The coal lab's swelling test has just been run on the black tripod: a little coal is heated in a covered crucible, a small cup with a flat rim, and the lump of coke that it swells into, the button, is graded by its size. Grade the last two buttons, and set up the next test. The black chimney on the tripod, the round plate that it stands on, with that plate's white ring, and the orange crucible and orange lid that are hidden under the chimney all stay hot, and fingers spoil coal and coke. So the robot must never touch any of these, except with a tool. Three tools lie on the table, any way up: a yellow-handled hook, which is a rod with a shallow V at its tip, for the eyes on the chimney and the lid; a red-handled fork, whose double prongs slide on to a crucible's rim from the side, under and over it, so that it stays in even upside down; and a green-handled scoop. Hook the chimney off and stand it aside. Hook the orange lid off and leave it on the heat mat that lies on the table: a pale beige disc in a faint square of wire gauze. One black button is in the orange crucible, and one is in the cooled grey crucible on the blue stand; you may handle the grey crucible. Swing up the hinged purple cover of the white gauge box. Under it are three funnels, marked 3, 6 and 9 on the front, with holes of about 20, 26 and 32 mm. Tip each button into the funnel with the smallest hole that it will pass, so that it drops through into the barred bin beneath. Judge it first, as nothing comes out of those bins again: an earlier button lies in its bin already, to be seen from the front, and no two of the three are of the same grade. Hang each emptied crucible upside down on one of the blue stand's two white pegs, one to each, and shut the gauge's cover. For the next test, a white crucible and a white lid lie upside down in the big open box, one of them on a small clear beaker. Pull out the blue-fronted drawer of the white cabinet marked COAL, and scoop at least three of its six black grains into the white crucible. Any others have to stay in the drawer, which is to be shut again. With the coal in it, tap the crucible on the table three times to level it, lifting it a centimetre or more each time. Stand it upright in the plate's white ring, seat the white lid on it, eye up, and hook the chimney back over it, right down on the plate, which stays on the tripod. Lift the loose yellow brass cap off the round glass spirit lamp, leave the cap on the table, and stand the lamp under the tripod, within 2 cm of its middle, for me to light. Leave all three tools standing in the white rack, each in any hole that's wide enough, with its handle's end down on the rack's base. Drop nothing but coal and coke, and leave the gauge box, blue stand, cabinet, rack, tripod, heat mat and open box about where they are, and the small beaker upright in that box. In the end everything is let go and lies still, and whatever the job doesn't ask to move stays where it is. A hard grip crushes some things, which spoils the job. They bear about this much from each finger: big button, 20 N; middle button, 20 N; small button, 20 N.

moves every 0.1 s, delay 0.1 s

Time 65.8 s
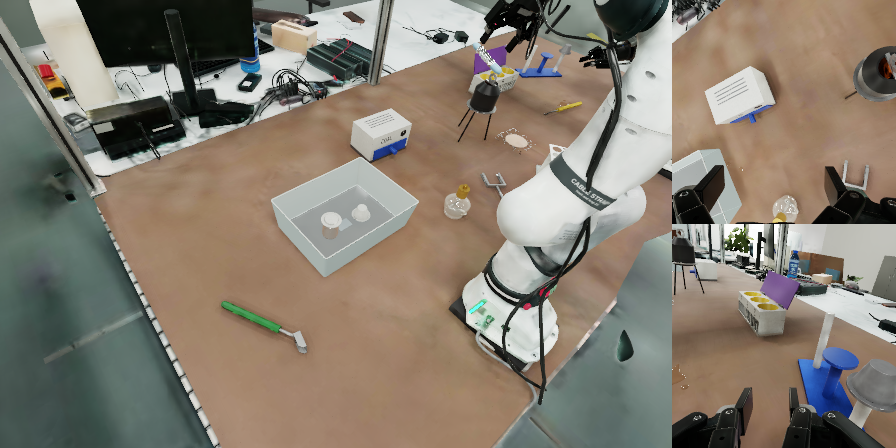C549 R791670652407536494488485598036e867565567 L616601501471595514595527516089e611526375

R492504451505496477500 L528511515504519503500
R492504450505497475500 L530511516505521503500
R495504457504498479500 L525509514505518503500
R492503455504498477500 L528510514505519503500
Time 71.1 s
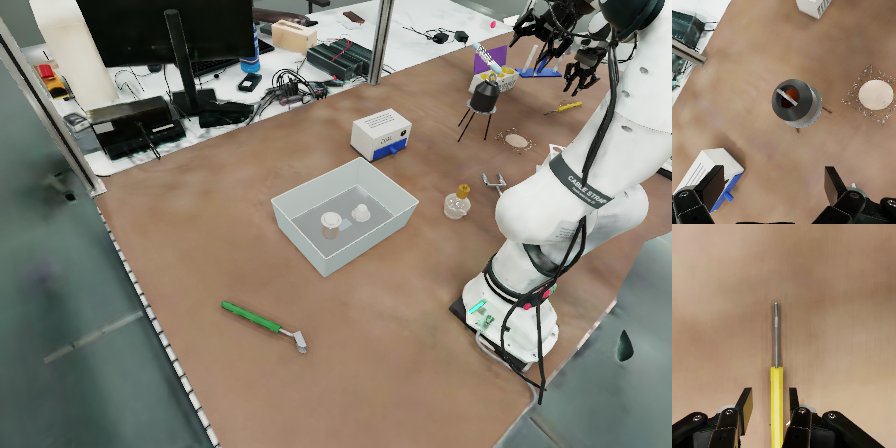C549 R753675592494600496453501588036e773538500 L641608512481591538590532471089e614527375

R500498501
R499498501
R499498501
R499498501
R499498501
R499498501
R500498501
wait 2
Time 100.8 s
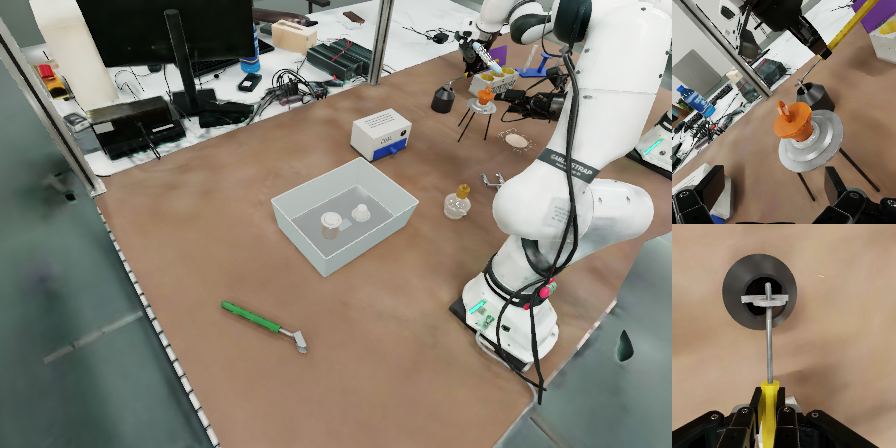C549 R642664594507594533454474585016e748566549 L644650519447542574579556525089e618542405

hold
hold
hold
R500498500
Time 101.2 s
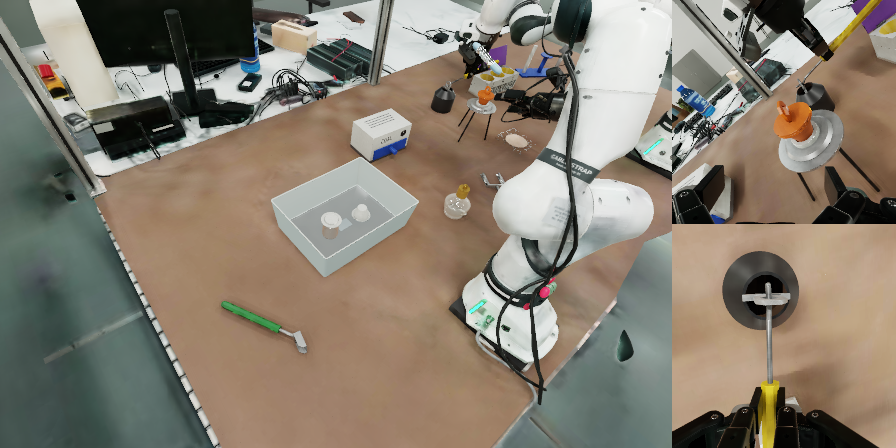C549 R642665594507594533454474585016e748566549 L644650519447542574579556525089e618542405

hold
hold
hold
R500498499
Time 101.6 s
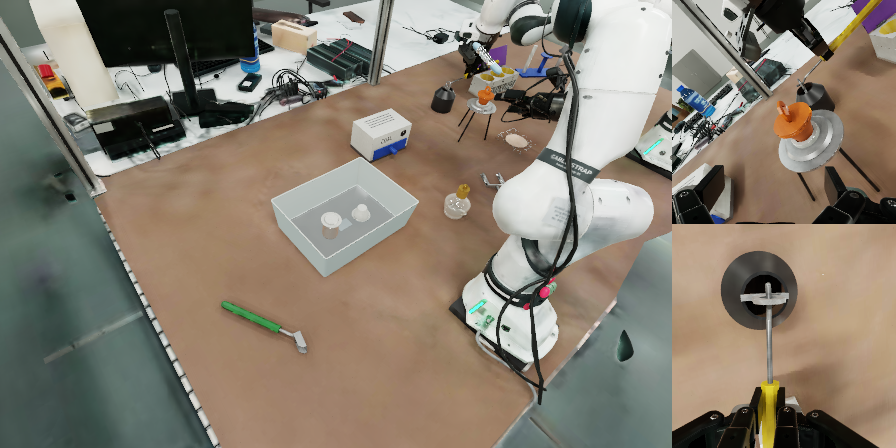C549 R642665594507594533455473585016e749566549 L644650519447542574579556525089e618542405

R500498499
R500498499
R500499499500500501490
R500499498499499502490
hold
R503500499
R504500500
R504501500
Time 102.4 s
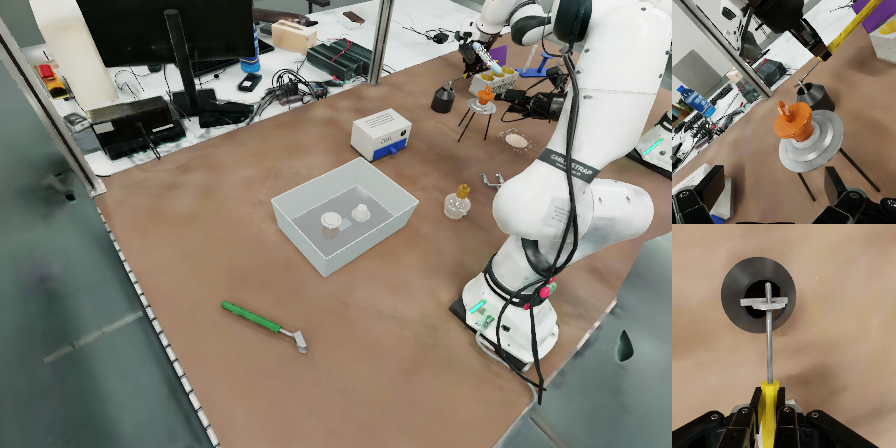C549 R641664593505594533455473585016e749566549 L644650519447541574579556525089e618542405

R504501500
R503501499
R503500499
R503500500
R503500500
R503500500
R503500500
R503500499
R502500499
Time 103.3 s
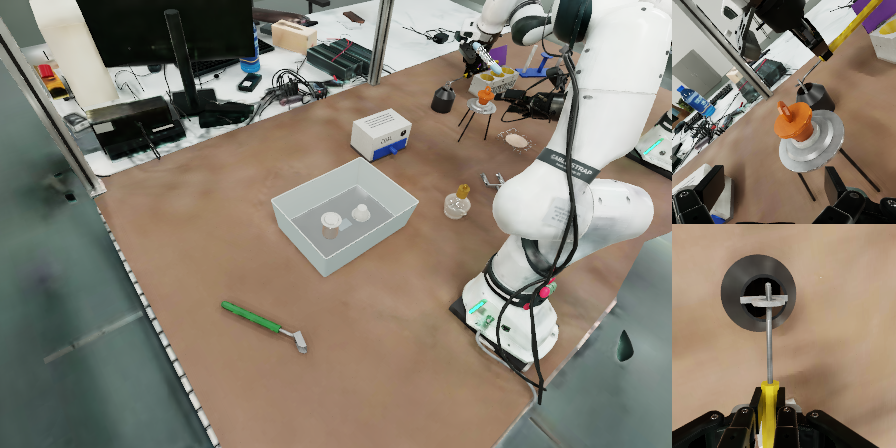C549 R642664594505594533455473585016e749565549 L644650519447541574579556525089e618542405

hold
hold
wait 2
R502501500 L506503489504503501500
R505502502 L512505477508505502500
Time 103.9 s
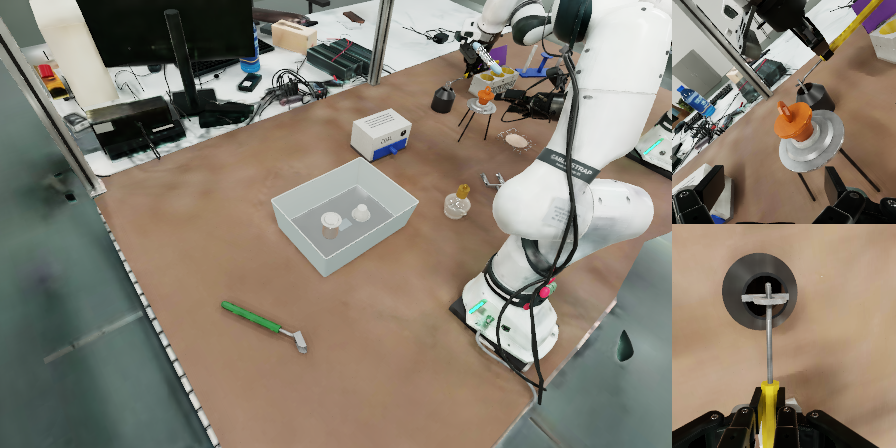C549 R642664594505594533455473585016e750565550 L644650519447541574579556525089e618542405

R506502504 L506512466510506502500
R508502504 L497516459510505503500
R507501504 L491513464508504503500
R507501503 L491506477505502502500
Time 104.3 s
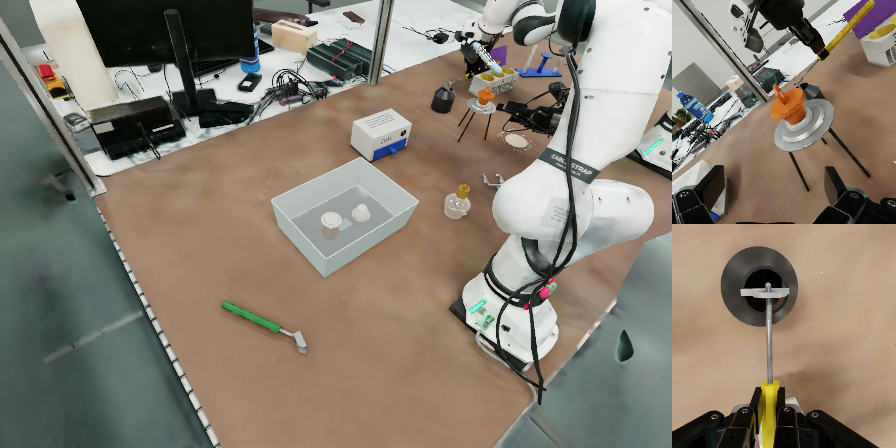C549 R644665595505594532455473585016e750564550 L645655511451535580580555525089e619541404

R507501504 L495498490503501502500
R508502504 L498493499
R508502505 L500492502
R510498506 L501494502
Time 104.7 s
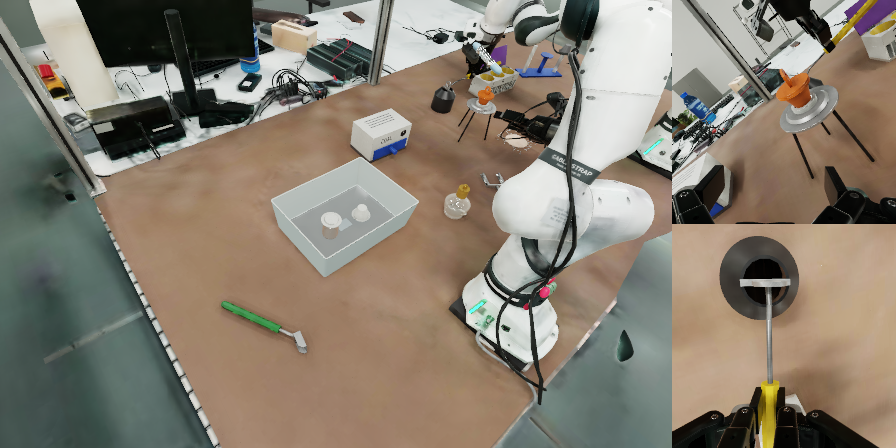C549 R646666596505595532455474585016e752563551 L643656506451533581579555525089e620540403

R511493508 L501496501
R513483509 L501497501
R514475509 L501497501
R516466498 L501497501
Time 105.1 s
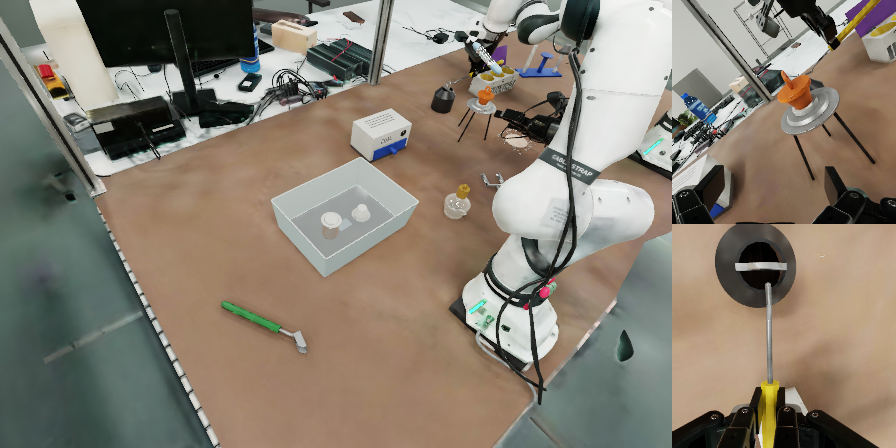C549 R649664598505594532456473586016e754560551 L643656506451533581579555526089e620540403

R519462488498499499490 L501497501
R517470485497499498490 L501497501
R521478473495499496490 L500498501
R523486465493500496490
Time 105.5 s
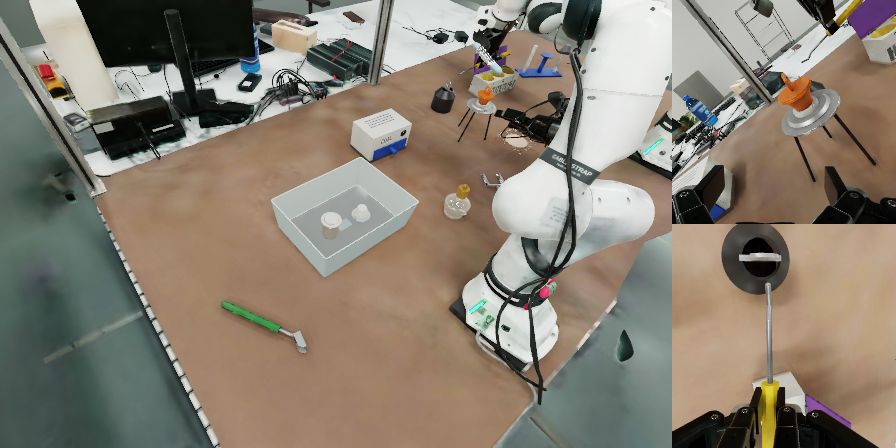C549 R653653596505594533456472585016e759553549 L644655506451531581579556526089e620540402

R525491457492500495490
R521493465493500496490
R523492464493500496490
R524491463492500496490
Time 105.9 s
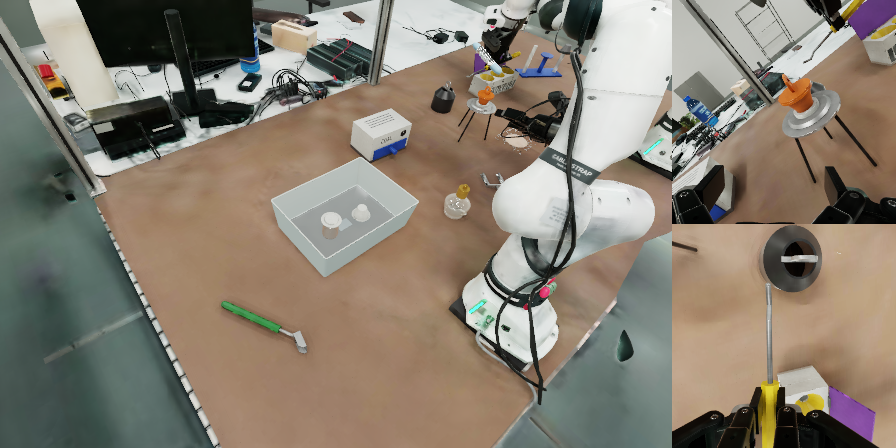C549 R658651585507596529454478586016e763548546 L643655506451531581579556526089e620540402

R527490458491501495490
R522491466492501496490
R522490465492501495490
R523490464491501495490
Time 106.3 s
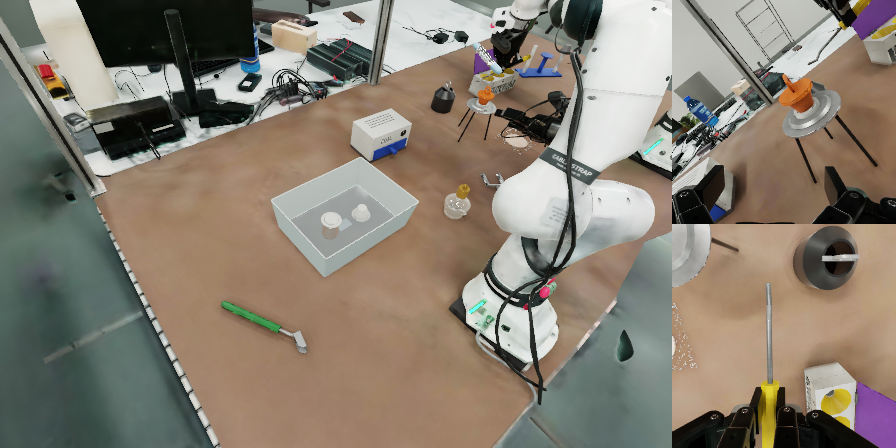C549 R664650574511597523454484587016e767543543 L643655506451531581579556526089e620540402

R526490459490500495490
R520491467492500496490
R518490467492499496490
R515490467492500496490
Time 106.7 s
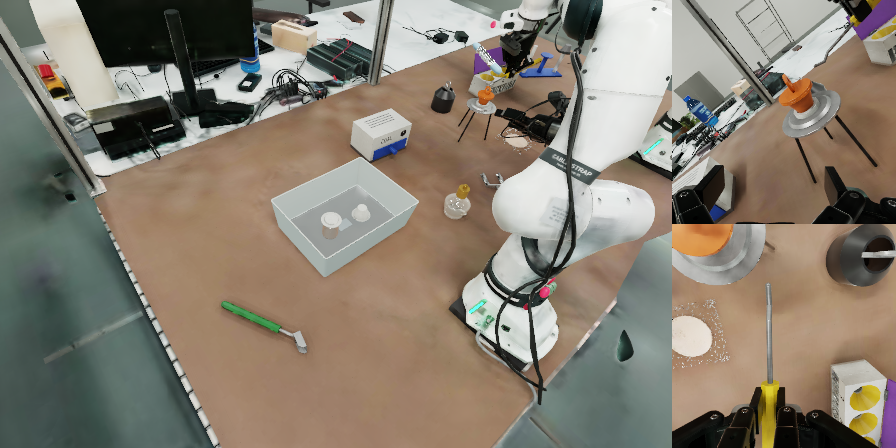C549 R670648564515597518454491589016e770540541 L643655506451531581579556526089e620540402

R513491467492500496490
R509491471492500497490
R501492477494500498490
R495493482495500498490
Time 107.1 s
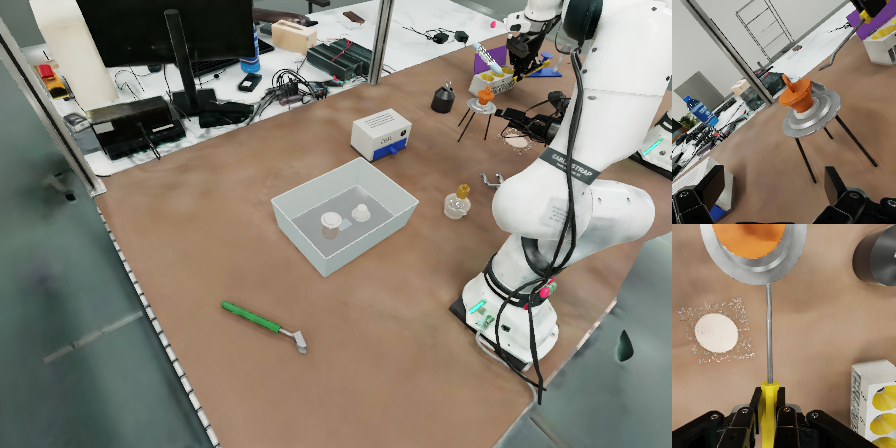C549 R672647557517598514454495589016e771539539 L643655506451531581579556526089e620540402

R491494485495500499490
R489494487495500499490
R487494488496501499490
R485495488496501499490
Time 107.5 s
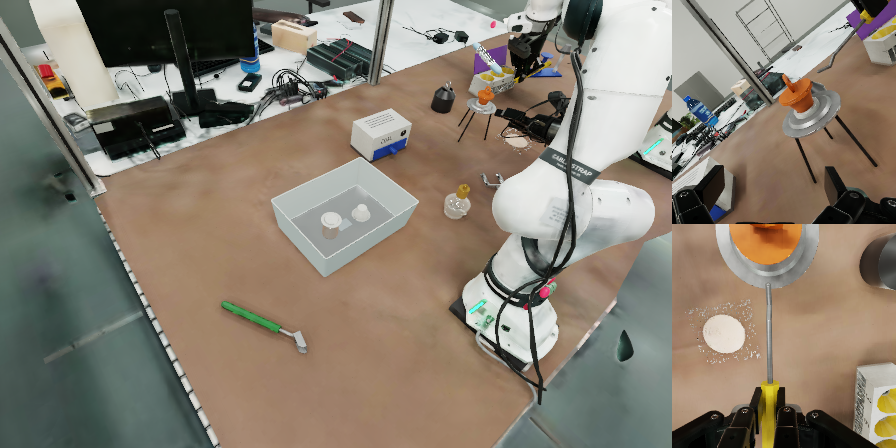C549 R672646554517598513453496588016e771539539 L643655506451531581579556526089e620540402

R483496488496501499490
R481497487496501499490
R481498488496501499490
R483499490496502498490
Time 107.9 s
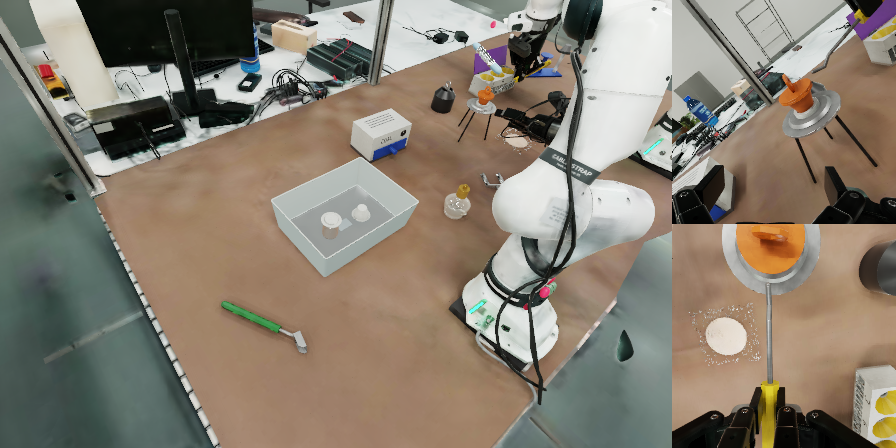C549 R671645553517598514453496588016e771539538 L643655506451531581579556526089e620540402

R486500492496502498490
R487500494496502499490
R488500494496502499490
R489500494496502499490
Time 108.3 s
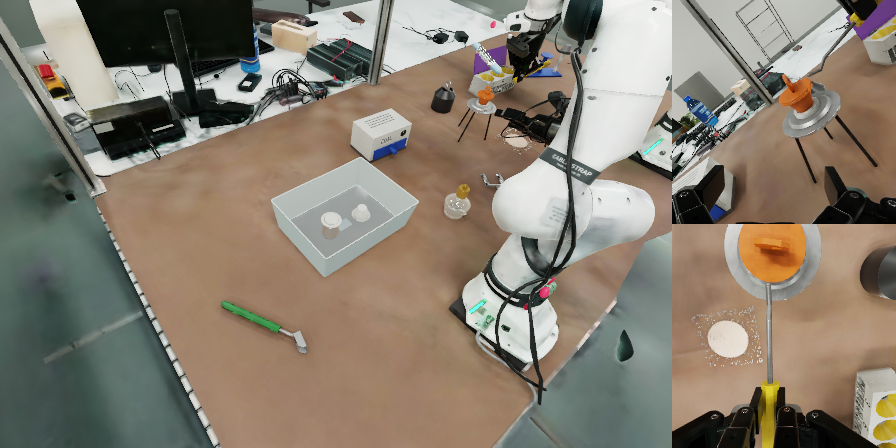C549 R670645552517598513453497588016e769540539 L643655506451531581579556526089e620540402

R489500494496502499490
R489500494496502499490
R489500494496502499490
R489499494496502499490
R489499495497501499490
R490498498
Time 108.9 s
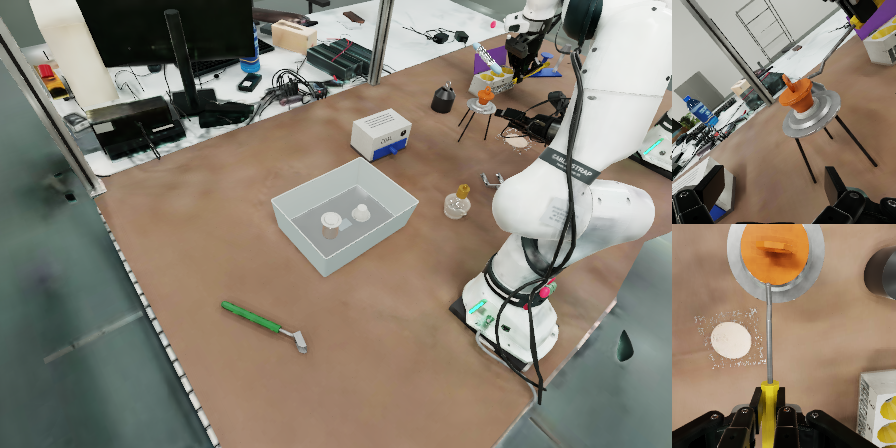C549 R669646551519598511454499589016e769541539 L643655506451531581579556526089e620540402

R491496499
R493495500
R493495500
R493495500
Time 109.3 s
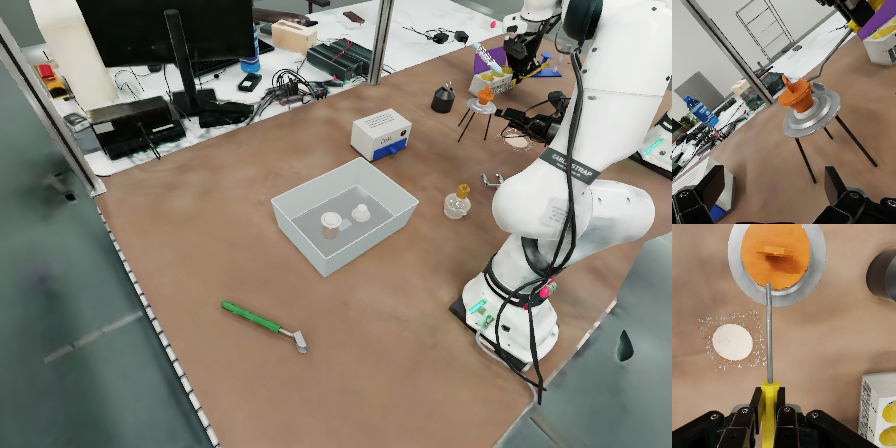C549 R669646551519598510454500589016e767542539 L643655506451531581579556526089e620540402

R493495500
R493495500
R494495500
R494496500
R496498500
R498499500
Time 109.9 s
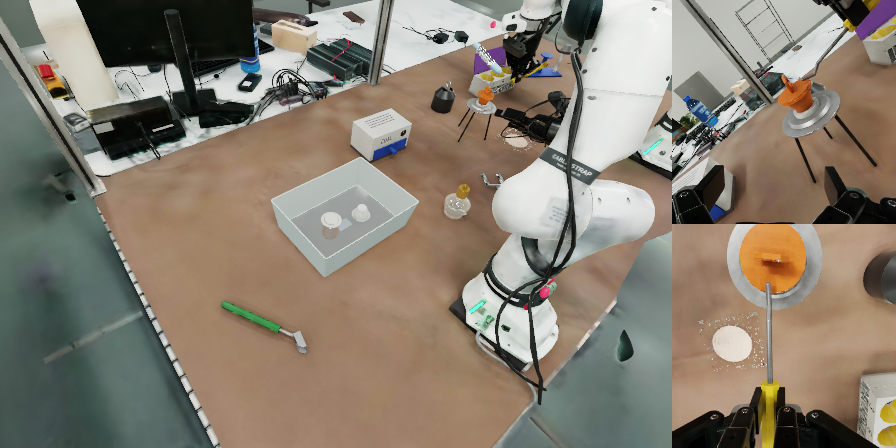C549 R667645551519598510454499589016e767542539 L643655506451531581579556526089e620540402

hold
hold
R498498500
R498498500
R499498500
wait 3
R496499500
R494498500
R494498500
R495499500
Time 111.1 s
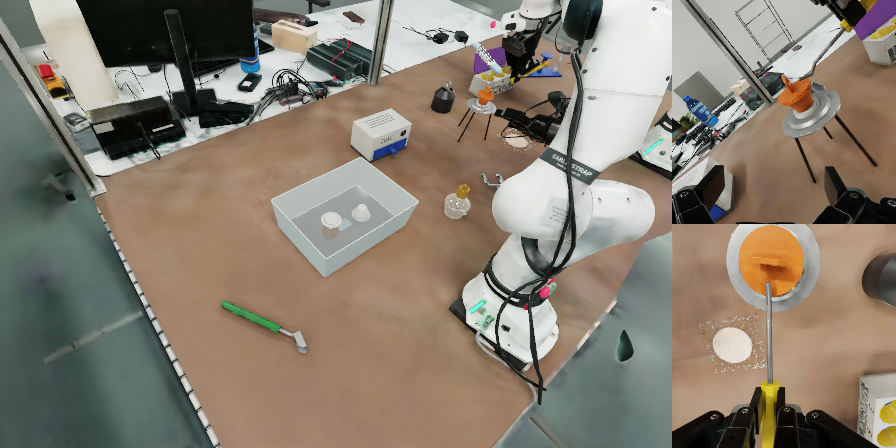C549 R667645551519598510454500589016e766542539 L643655506451531581579556526089e620540402

R497500501
R498500501
hold
hold
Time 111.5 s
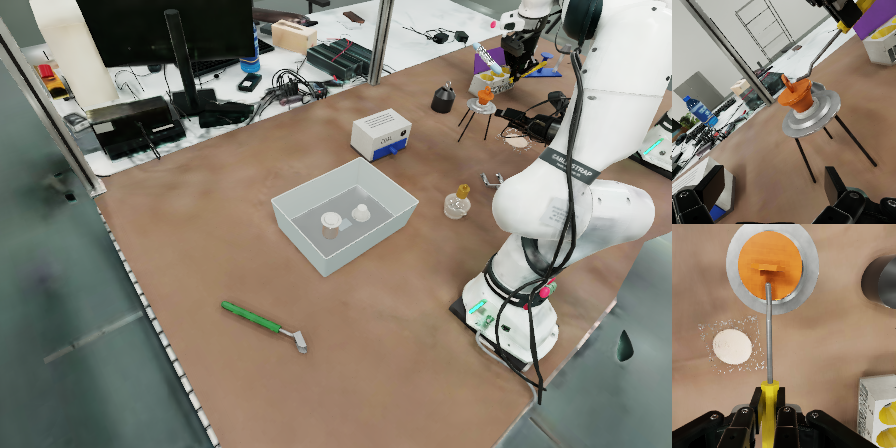C549 R666645551519598510455500589016e766543539 L643655506451531581579556526089e620540402

hold
R497499500
R495499499
R493498498
R492498497
R492498497
R492498497
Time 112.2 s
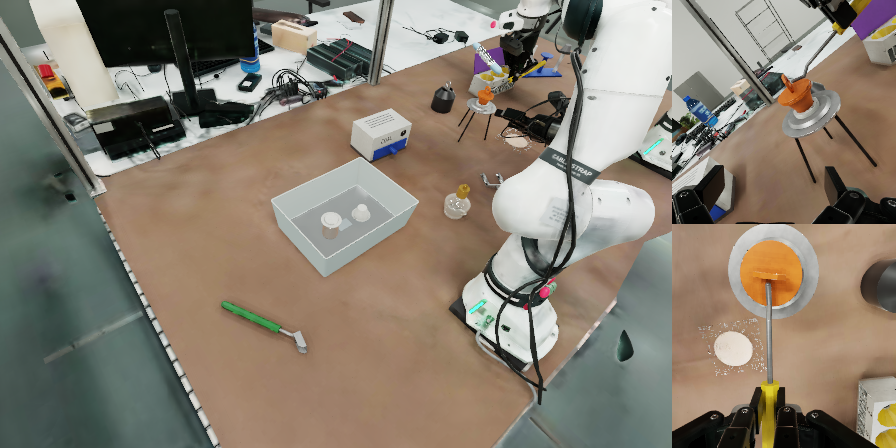C549 R664644549519598509454500589016e764544539 L643655506451531581579556526089e620540402

R492499498
R492499498
R494499500
R496499501
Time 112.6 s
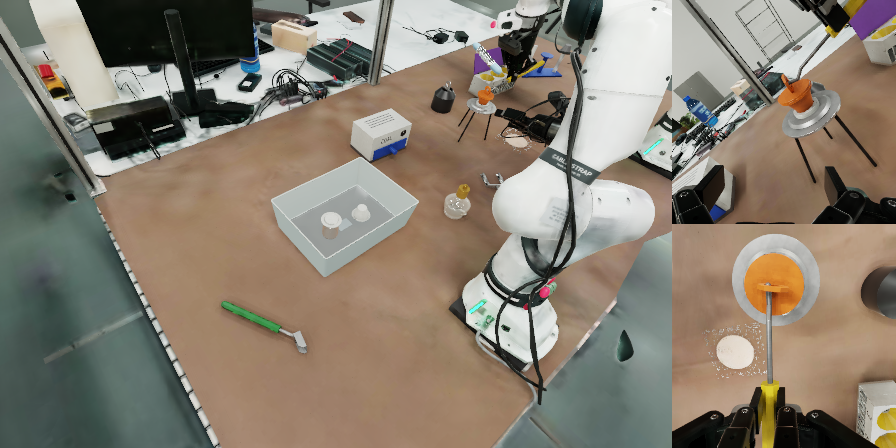C549 R662644548519598509454501589016e763545539 L643655506451531581579556526089e620540402

R497500502
R498500503
R499500503
R499500503
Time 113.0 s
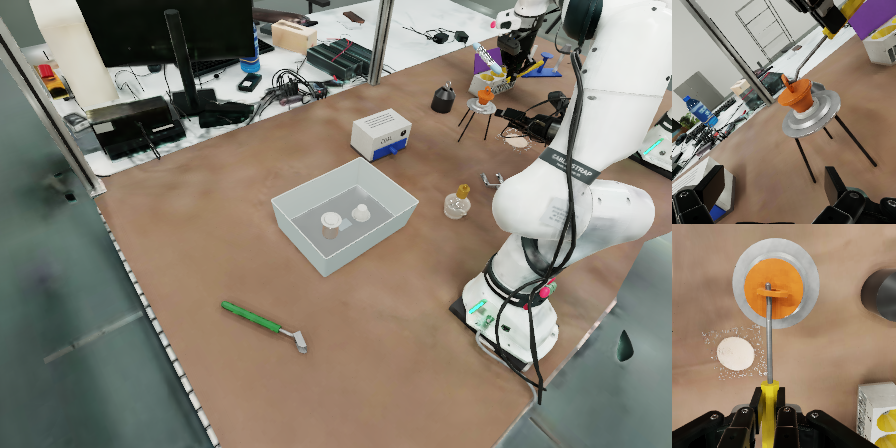C549 R661643548519598509454501589016e762545539 L643655506451531581579556526089e620540402

R499500502
R499500502
R499500502
R499500502
R499500502
R500500502
R500500502
R497499501
R495498500
R493498499
R492498498
R493499500
R495500501
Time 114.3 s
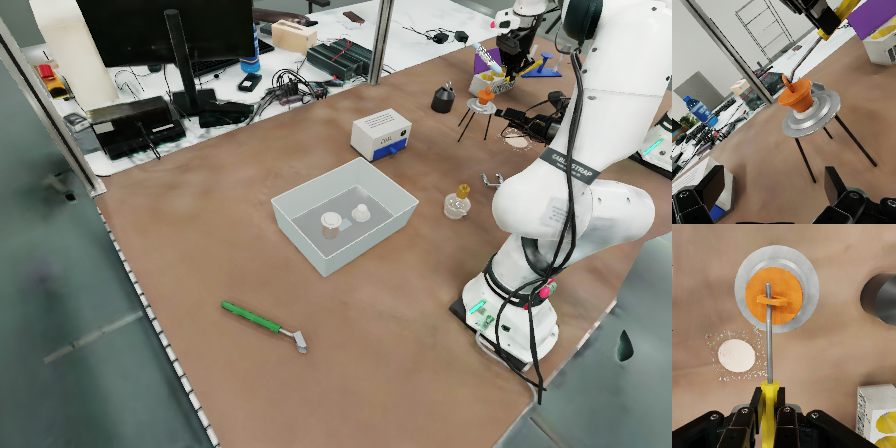C549 R660643547519598508453501589016e761546539 L643655506451531581579556526089e620540402

R497500502
R499500503
R499500503
R500500503
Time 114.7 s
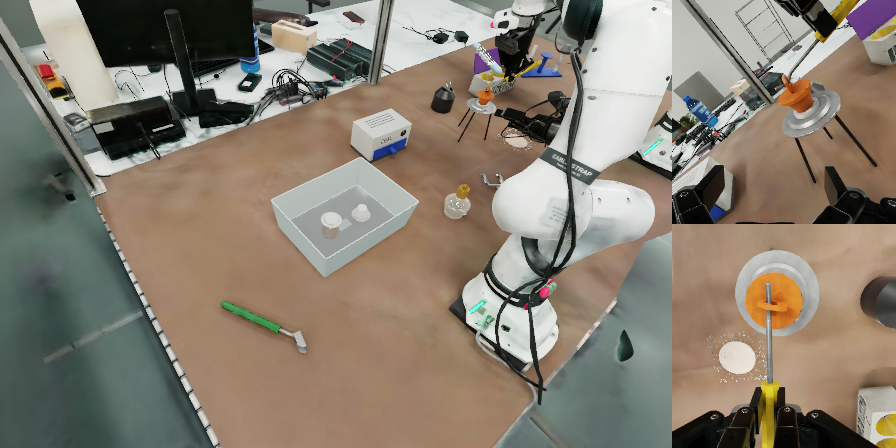C549 R659643547519598508454502589016e761547539 L643655506451531581579556526089e620540402

R500500503
R500500503
R500500503
R500500503
R500500503
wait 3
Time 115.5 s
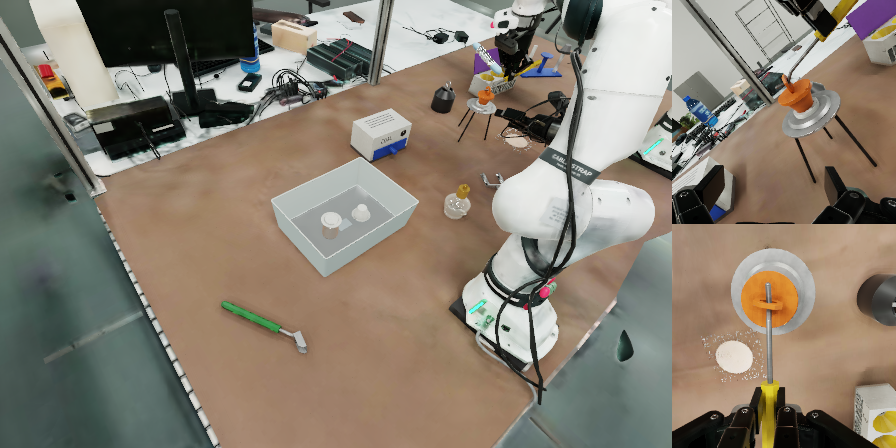C549 R659643548519598510454500589016e761547539 L643655506451531581579556526089e620540402

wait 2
R500498499 L503508496493502498500
R501496499 L506517492486504496500
R501493499 L507523489480505496500
R501490500 L505524485477504496500
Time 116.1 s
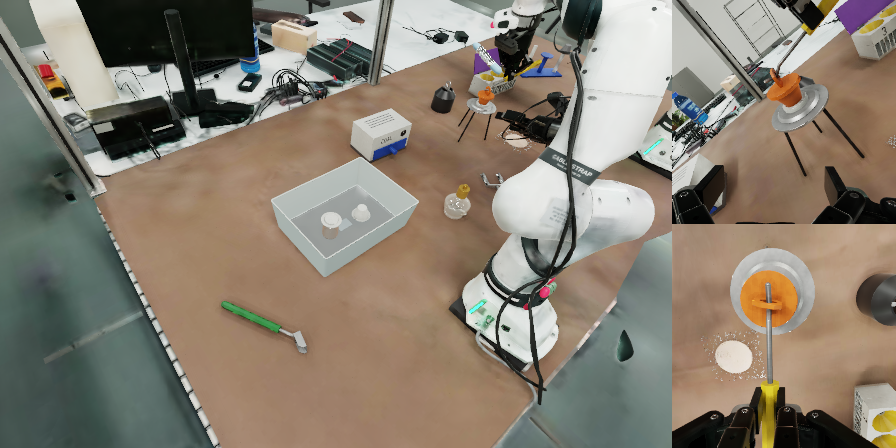C549 R659643548519598510454500589016e761547539 L646658506455538581581555519089e619540402

R501486500 L505524482476504495500
R501484499 L507525480476505494500
R501478499 L510528478477506492500
R502474498 L512531476479507491500
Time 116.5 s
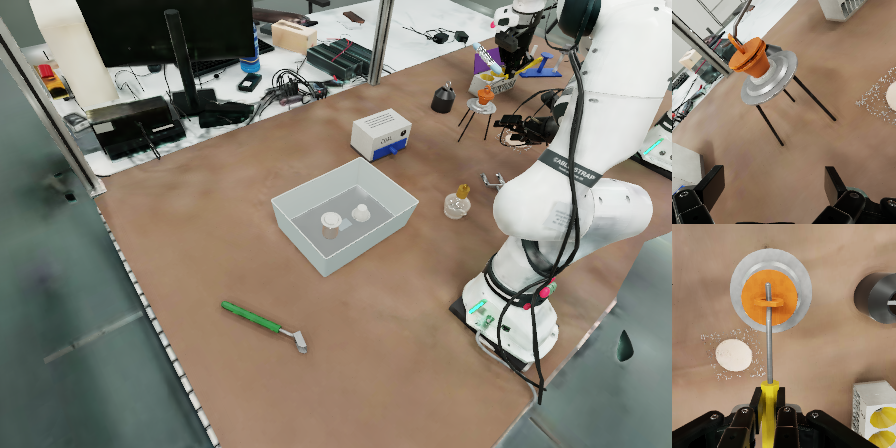C549 R659641548519598510454500589016e761547539 L648666502464559572585552501089e616538400

R502468498 L512529474488508489500
R503464498 L512527472498509488500
R517476498499498500490 L509519477502506491500
R532489499499497500490 L505512482502502495500
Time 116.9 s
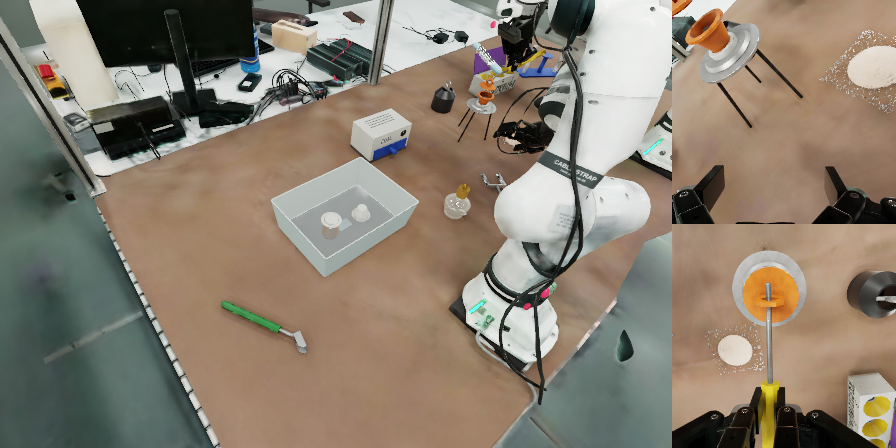C549 R659632549519598511455498589016e762545538 L651675496480570569591540486089e613538401

R534499499498496499490 L504505490
R544509499498496500490 L504500497
R548515499497496501490 L504499498
R549516498496496501490 L503499498
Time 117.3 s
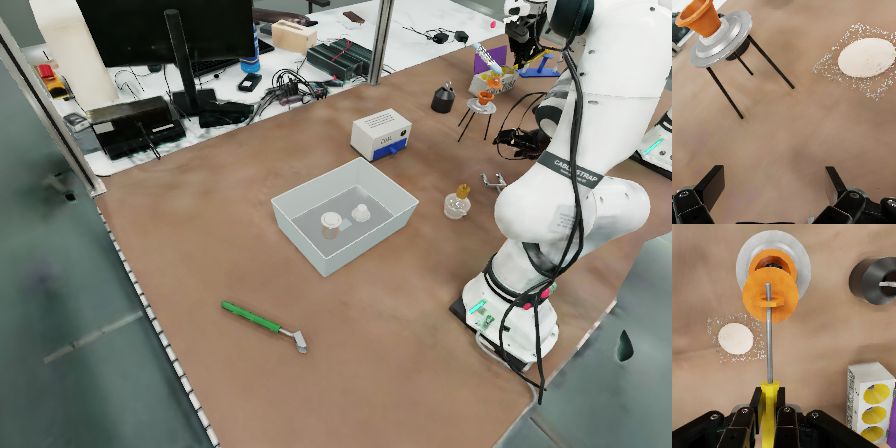C549 R665633549520597514454497589016e766542537 L651676494480570568591539486089e612538401

R552518497496498501490 L503499498
R553520494496500501490 L503499498
R549519493496502502490 L503499498
R549522489497505502490 L503499498
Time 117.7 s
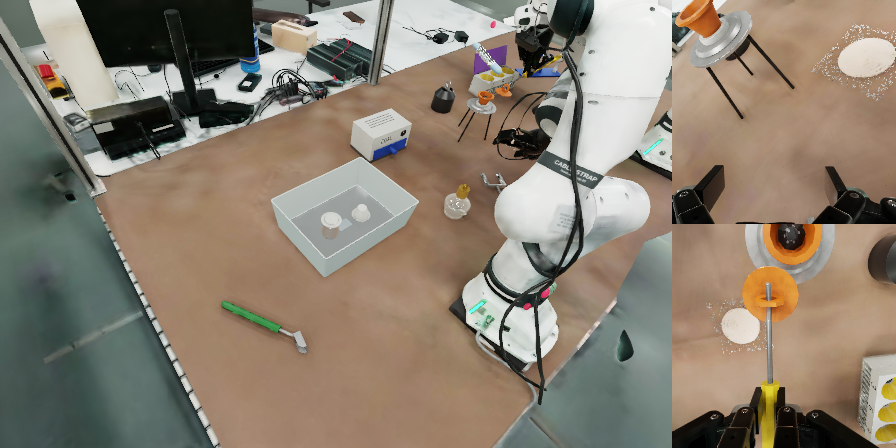C549 R676640549521597513454498589016e774536535 L651676494481570568591539486089e612538401

R549523487497508502490 L503499498
R545522486498510502490 L500499499
R544524483498515503490 L498499500
R542525481498519503490 L497499500
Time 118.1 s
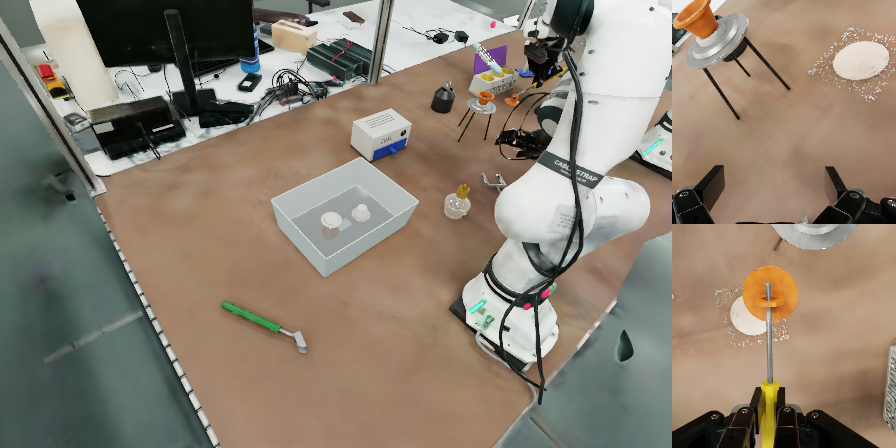C549 R687647546522597511460499591016e780533532 L653676493482570569591538486089e612538401

R537522483498518503490 L497499500
R534523481498521503490 L497499500
R532524479498525503490 L497499500
R528524476499528503490 L497499500
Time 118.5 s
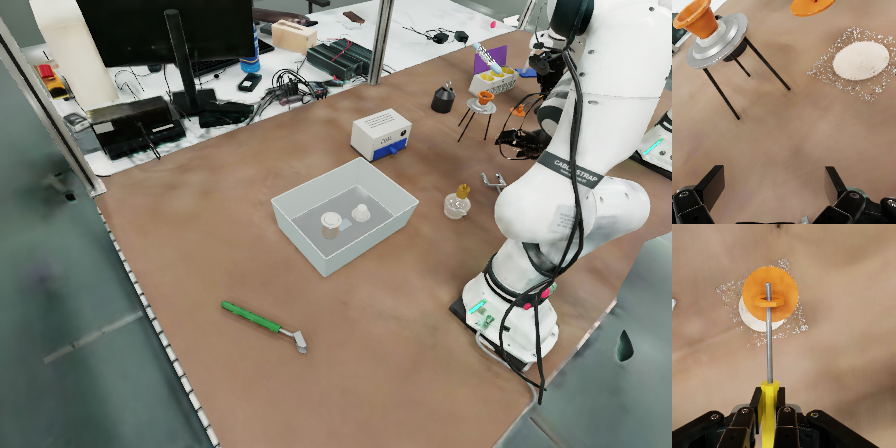C549 R696656541524597507477499597016e783531531 L653676493482570569592538486089e612538400

R526524475499529503490 L497499500
R521522473499530503490 L497499500
R517521471499529503490
R512513478499522503490
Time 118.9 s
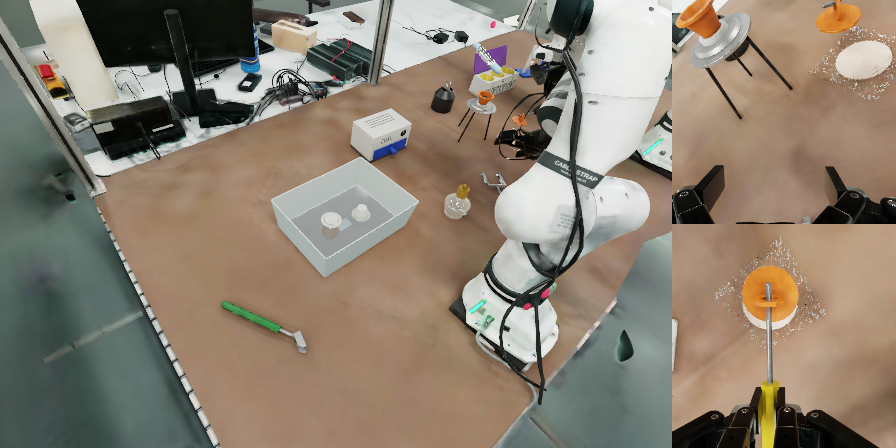C549 R702665533524597500508498600016e783531530 L652676493481570569591538487089e612538400

R510514480499518502490
R508514483498515502490
R506515484498514502490
R505516485498513502490
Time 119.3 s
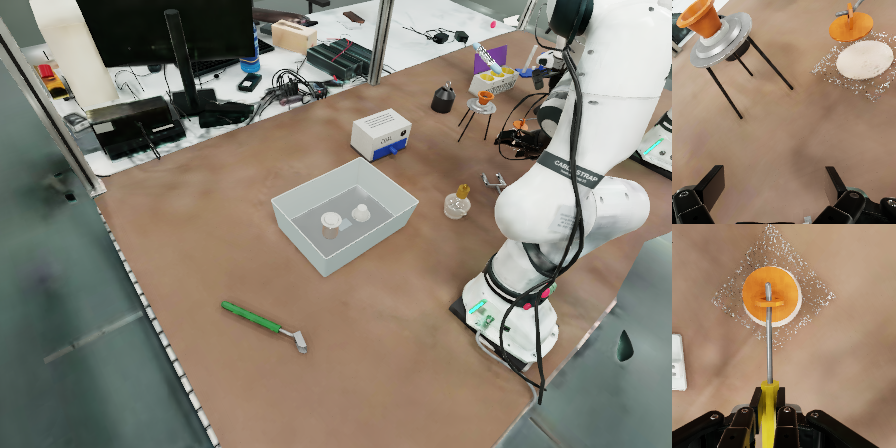C549 R704668530523597498521497598016e783531530 L652676493481570569591539487089e612538400

R504512488497510502490
R503511490497507502490
R502510492497505502490
R502511494498504502490
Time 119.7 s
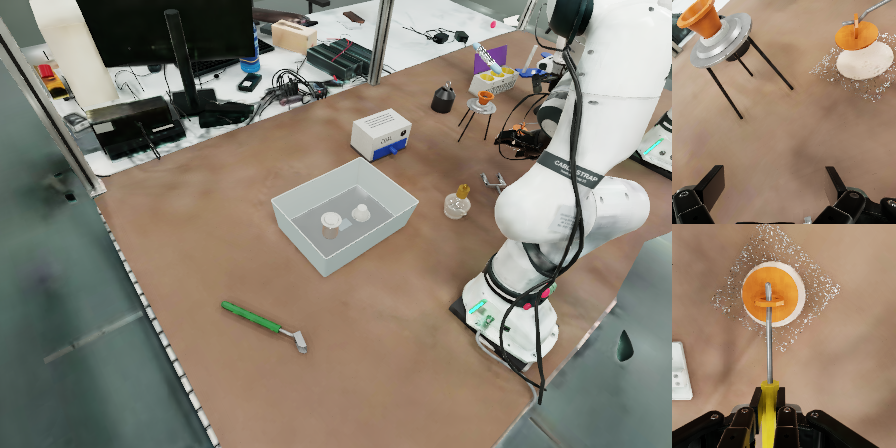C549 R705672528523597496528498596016e781532531 L652676493481570569591539487089e612538400

R502511494498504502490
R502512495498504502490
R502511496498503502490
R502508497499503502490
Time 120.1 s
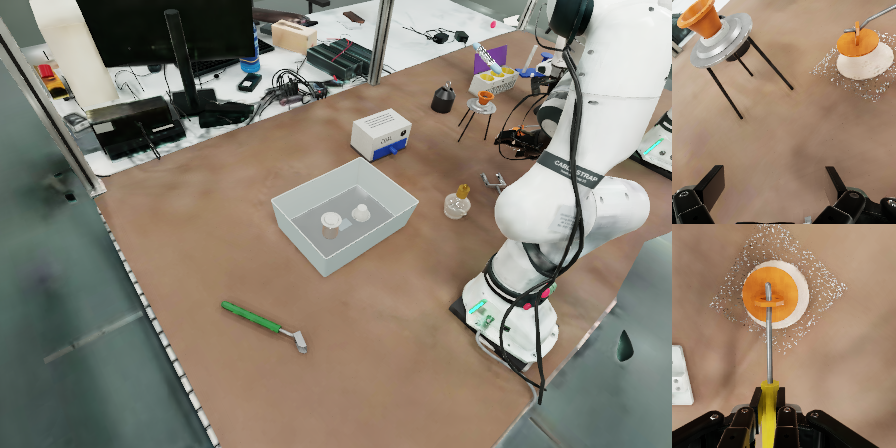C549 R705675527522597495530499596016e780533532 L652676493481570569591539487089e612538400

R502505498499503501490
R502503499
R502502499
R502501499
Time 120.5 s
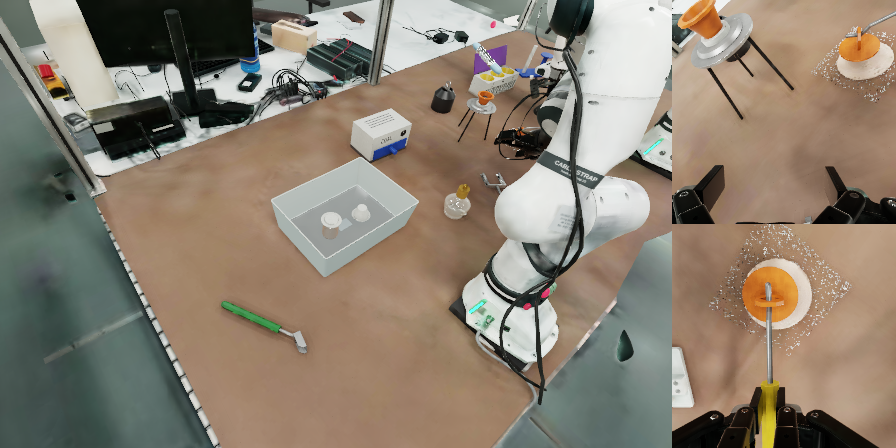C549 R705676526522597494530499595016e779533532 L652676493480570569591539487089e612538400

R502501499
R502501499
R502501499
R502501499
R502501499
R502501499
R502500499
R501498499
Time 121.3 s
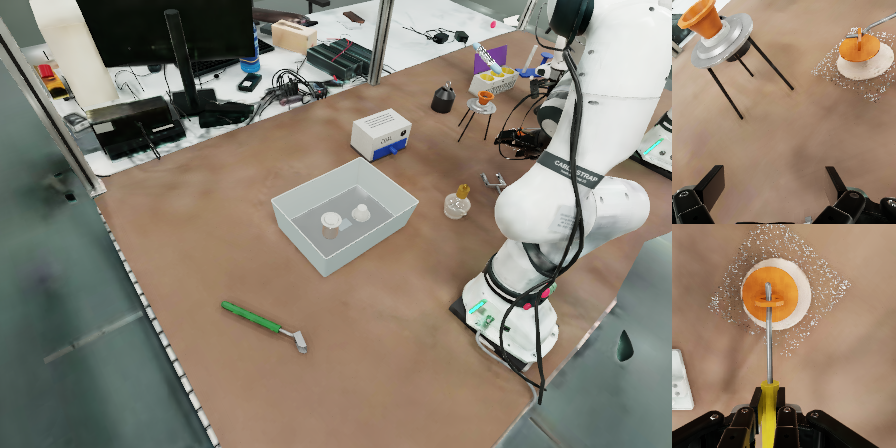C549 R705676526522597494532499595016e779533532 L652676493480570569591539487089e612538400

R501497499
R500497499
R500497499
R501500500
R502503500
R503507500
R503509501
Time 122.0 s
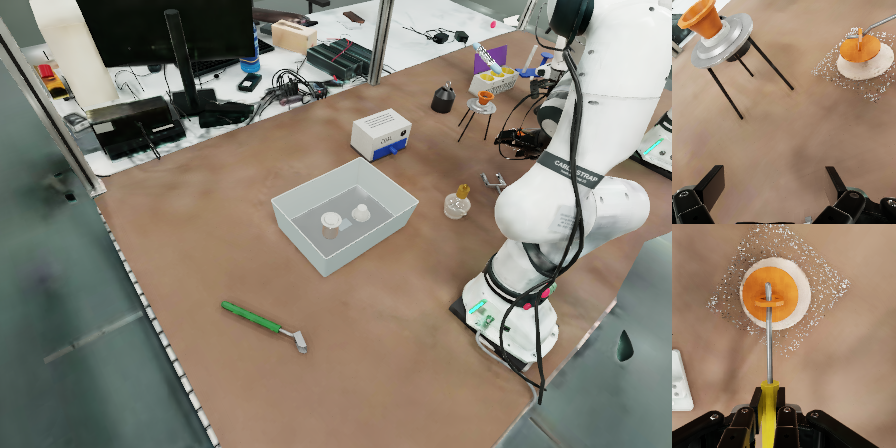C549 R706677526521597493532499595016e779533532 L652676493480570569591539487089e612538400

R503510501
R502511501
R501509501
R500509501
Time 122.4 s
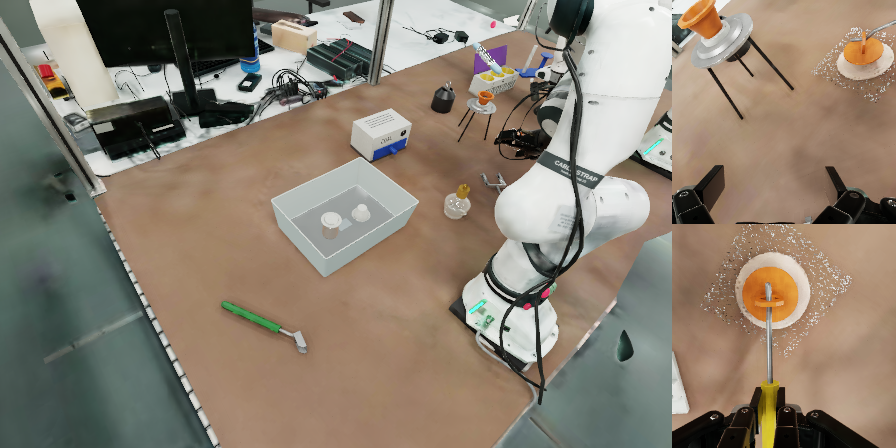C549 R707679526521597493533500595016e778533533 L652676493480570569591539487089e612538400

R500508501
R500508501
R499508502
R499508502
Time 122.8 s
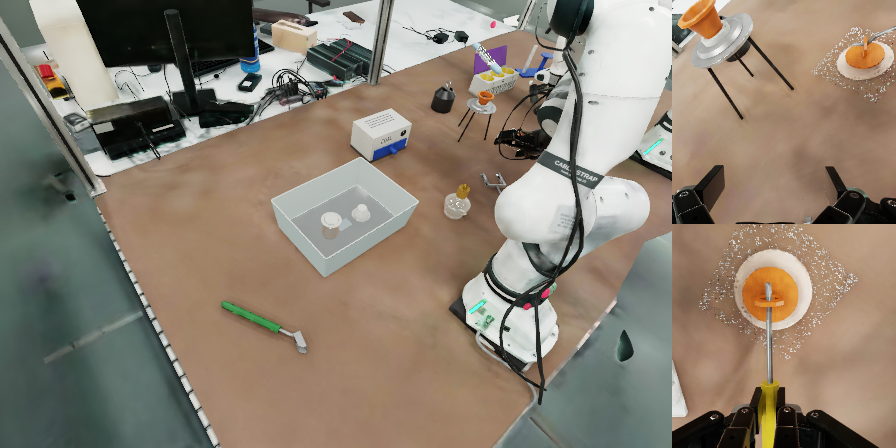C549 R707681526521597492533501594016e777534533 L652676493480570569591539487089e612538400

R499509503
R499507503
R499505503
R499503504
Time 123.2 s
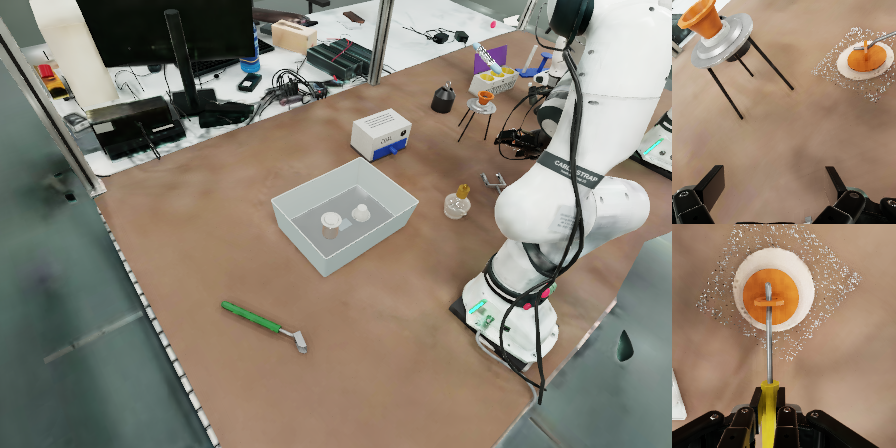C549 R707683526521597491533501594016e776535534 L652676493480570569591539487089e612538400

R499502504
R499502503
R499502503
R499502502
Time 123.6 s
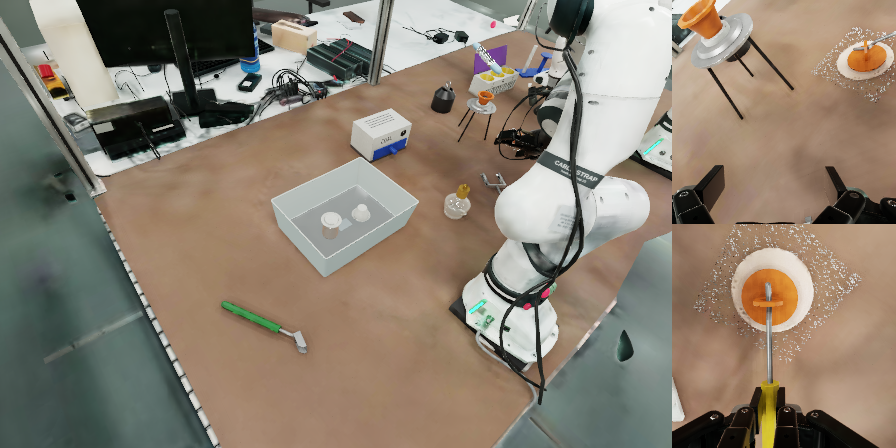C549 R707683526521597492533501594016e776535534 L652676493480570569591539487089e612538400

R499502502
R499501502
R499501503
R499501503
R499501503
R499501503
R499501503
R499501502
R499501501
hold
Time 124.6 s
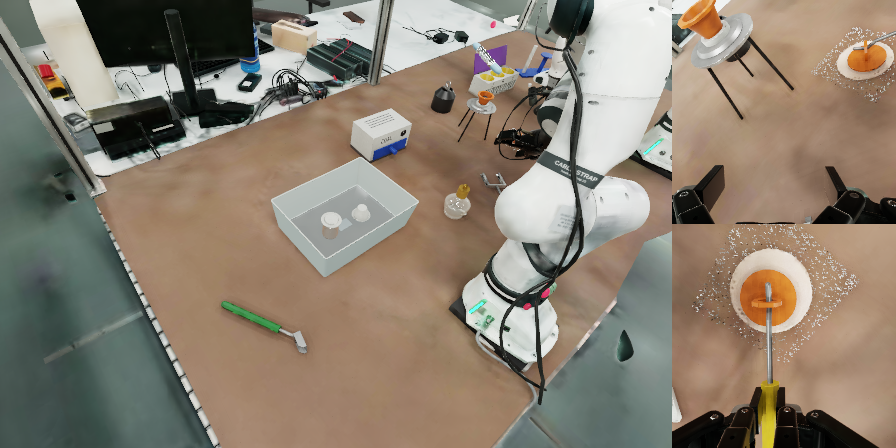C549 R707683527521598493532500595016e776535534 L652676493480570569591539487089e612538400

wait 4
R499500500
R500501499
R501501498
R501502497499500499490
R501502497
R501501498
R500500498
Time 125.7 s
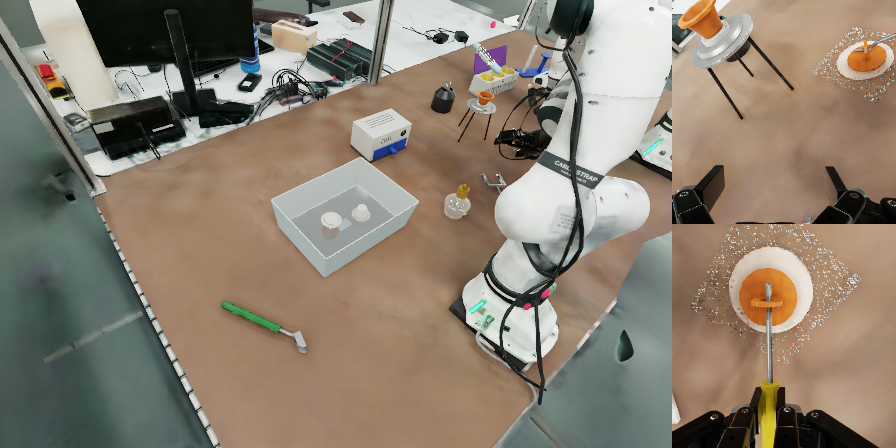C549 R707684526522597493532500595016e775535534 L652676493480570569591539487089e612538400

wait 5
R501499498
R501499498
R501499498
R501499498
R501499498
R501499499
R501499499
hold
